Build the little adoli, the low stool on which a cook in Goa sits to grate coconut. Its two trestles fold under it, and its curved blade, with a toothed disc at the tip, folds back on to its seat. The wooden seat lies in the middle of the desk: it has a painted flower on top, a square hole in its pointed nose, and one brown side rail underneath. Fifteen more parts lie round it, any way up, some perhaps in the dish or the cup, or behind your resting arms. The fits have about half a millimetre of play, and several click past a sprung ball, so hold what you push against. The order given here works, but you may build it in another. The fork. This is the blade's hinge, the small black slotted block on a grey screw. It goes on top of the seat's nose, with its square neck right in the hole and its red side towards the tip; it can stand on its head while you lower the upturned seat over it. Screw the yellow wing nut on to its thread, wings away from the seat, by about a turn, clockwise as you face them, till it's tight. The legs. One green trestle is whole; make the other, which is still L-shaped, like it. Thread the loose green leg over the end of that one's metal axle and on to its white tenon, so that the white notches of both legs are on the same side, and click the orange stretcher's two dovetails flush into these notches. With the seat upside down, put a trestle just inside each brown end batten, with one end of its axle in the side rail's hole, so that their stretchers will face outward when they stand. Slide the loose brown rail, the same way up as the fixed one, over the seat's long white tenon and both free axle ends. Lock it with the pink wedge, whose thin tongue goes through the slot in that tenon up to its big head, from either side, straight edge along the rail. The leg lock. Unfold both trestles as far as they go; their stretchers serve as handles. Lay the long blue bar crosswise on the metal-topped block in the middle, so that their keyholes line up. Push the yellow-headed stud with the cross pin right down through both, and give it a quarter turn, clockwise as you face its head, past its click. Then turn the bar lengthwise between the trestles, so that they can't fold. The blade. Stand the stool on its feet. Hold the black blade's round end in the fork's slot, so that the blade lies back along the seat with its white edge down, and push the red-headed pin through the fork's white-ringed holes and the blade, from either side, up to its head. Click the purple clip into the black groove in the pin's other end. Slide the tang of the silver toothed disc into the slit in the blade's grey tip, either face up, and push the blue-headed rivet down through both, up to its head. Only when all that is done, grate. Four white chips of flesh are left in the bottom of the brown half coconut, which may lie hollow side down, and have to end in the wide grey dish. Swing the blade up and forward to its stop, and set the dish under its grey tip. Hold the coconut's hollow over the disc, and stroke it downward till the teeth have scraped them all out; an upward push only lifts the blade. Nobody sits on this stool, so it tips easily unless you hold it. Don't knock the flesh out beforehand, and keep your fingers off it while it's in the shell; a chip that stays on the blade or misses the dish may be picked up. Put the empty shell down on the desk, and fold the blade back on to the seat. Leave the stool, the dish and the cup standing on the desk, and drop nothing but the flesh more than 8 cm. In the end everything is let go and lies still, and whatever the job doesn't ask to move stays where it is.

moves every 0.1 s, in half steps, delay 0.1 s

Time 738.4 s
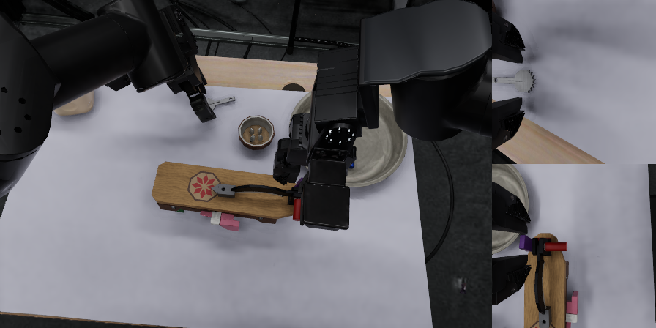C566 R526649308500600501401500511030e596556269 L481681365526596508473500596049e442580288

L500508502
L504508500
L504508500
L504504502
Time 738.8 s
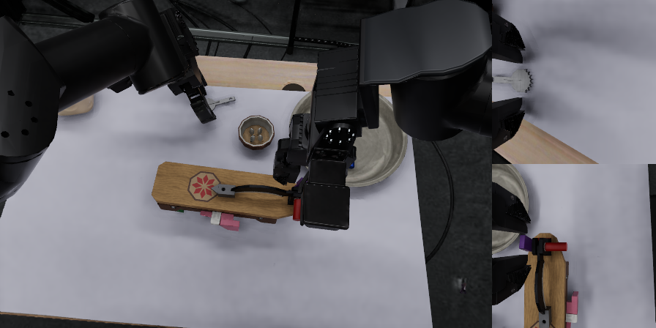C566 R526649308500600501401500511030e596556269 L481682365526596508473500596049e442582288

hold
hold
hold
hold
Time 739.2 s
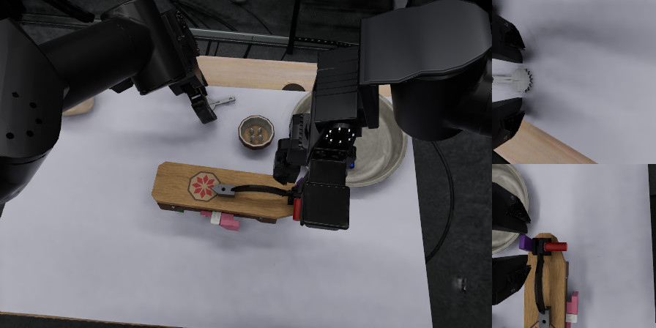C566 R526649308500600501401500511030e596556269 L481682366526596508473500596049e443582288

L500500500500502500460
L500500500500502500460
L498500500500500500460
L498502500500500500469
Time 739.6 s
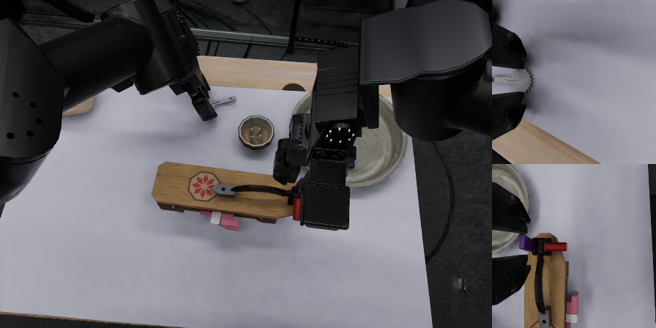C566 R526649308500600501401500511030e596556269 L481682365526596507474500596032e443582288

L498502500500500500469
L498502500500500500469
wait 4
R492472502 L495460486500502502490
R482442503 L493420474500504502490
R473454511 L495420482
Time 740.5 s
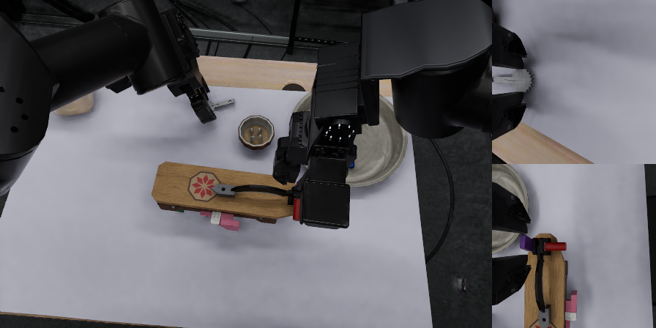C566 R525646308500600500401500511030e595555269 L481679363526596506475500597032e440579288

R471486511 L497450488502504500490
R474502507498502500500 L499472484
R474504507 L497472486
R474504509 L495470486500502500490
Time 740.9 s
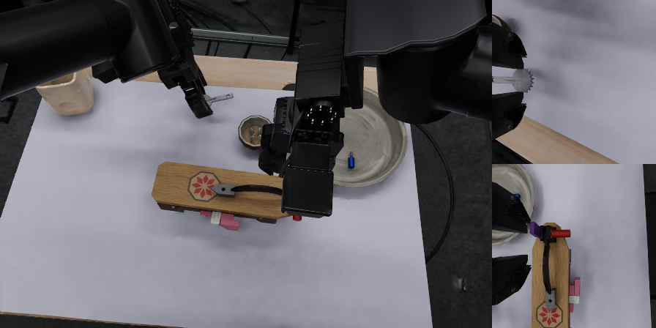C566 R519642310499600501401499512030e590553271 L480669359525597506477500597032e434569287

R474504505 L497470486
R474502505e481516513 L497472486500504500490
R478508505e483520513 L495476482
R480516505 L493480478500504500490
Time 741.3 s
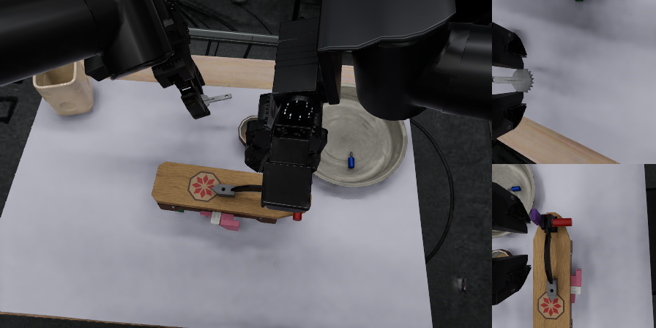C566 R514642311500600500401500512030e587555273 L480664356526596505479500598032e431565285

R482518505 L493482476500504500490
R482518505498502500500 L493482476500504502490
R484520505 L493480476500504502490
R484520503 L495480476502504500490
